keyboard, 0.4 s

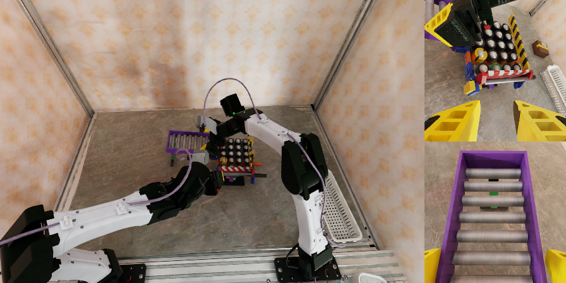R -26 685 551, -77 64 6, 2 -8 100, 92. L 15 635 371, 49 52 70, 85 -48 -23, 32. Camera 833, 1 78 62, 100 -2 0

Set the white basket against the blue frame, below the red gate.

R> d1 f1
